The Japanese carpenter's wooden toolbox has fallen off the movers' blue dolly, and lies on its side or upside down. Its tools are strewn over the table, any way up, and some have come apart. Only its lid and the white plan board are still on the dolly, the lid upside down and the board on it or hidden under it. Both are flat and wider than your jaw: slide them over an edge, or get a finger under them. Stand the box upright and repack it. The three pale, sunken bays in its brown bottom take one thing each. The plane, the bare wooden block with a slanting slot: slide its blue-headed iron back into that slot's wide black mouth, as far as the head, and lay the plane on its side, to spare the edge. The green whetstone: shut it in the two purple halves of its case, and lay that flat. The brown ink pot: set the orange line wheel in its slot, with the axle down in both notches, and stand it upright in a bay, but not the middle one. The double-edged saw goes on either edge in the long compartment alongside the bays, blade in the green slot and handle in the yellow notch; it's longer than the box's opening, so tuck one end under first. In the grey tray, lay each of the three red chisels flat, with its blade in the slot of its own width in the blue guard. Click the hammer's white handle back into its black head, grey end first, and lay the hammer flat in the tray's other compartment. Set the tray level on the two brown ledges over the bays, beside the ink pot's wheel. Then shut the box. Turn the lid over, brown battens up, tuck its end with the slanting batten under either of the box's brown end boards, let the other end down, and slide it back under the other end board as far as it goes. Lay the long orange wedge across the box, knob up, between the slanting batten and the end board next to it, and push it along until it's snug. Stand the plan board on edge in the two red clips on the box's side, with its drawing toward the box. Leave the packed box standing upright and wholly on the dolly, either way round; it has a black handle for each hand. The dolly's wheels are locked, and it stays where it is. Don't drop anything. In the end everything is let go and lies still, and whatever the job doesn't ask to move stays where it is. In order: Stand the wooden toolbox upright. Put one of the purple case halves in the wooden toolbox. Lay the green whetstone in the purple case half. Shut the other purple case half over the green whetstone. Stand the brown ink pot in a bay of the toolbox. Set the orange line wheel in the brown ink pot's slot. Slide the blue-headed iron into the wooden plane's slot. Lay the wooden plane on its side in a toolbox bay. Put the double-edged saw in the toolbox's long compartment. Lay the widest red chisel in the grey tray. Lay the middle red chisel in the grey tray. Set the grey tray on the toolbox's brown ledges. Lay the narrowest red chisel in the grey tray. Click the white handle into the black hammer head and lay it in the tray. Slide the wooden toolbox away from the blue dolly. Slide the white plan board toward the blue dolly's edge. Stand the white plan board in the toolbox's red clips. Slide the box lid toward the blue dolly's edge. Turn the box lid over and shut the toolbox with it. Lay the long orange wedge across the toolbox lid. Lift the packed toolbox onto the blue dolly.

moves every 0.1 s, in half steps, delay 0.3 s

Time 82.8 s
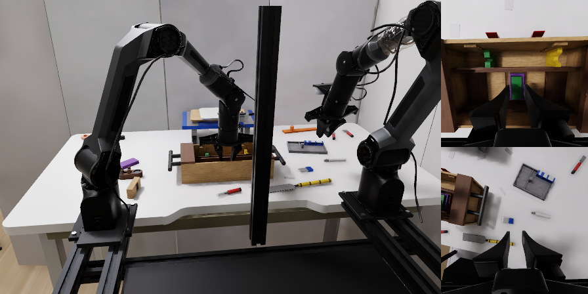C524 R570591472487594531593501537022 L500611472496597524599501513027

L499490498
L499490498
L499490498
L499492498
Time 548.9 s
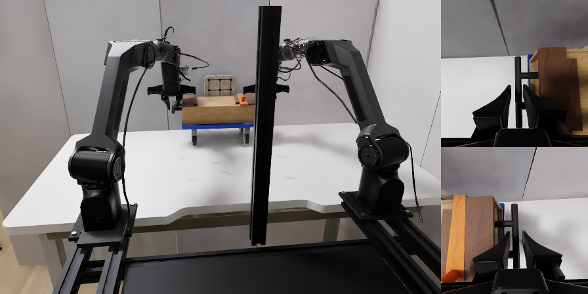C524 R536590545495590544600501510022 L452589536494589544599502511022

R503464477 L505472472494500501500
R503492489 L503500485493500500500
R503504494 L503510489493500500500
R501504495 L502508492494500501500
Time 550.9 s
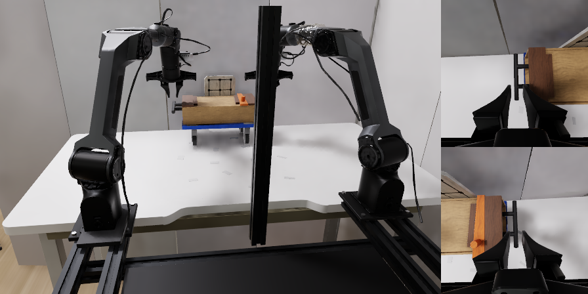C524 R536577539495589544600501510022 L454577530494590544599502511022

hold
hold
hold
hold
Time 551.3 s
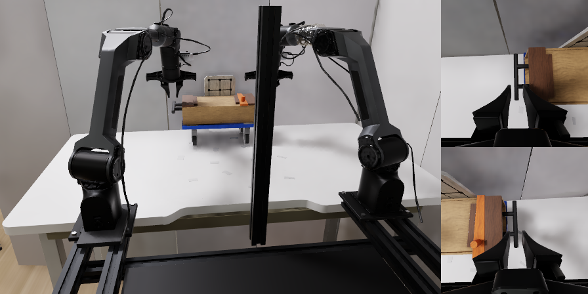C524 R536577539495589544600501510022 L454577530494590544599502511022

done
